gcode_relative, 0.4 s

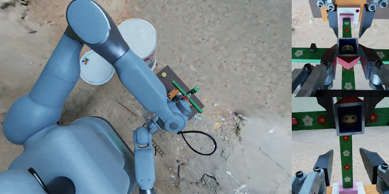R 497 -45 403, 100 2 0, 2 -100 0, 41. L 482 -49 451, 48 0 -88, -3 100 -2, 30. Camera 274 3 1205, 9 11 -99, 77 -64 0

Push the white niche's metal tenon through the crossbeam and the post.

T1 G91 G1 X23.1 Y0.5 Z0.0 A0.0 B0.0 C0.0 S41.7
T2 G91 G1 X0.0 Y0.0 Z0.0 A0.0 B0.0 C0.0 S0.4
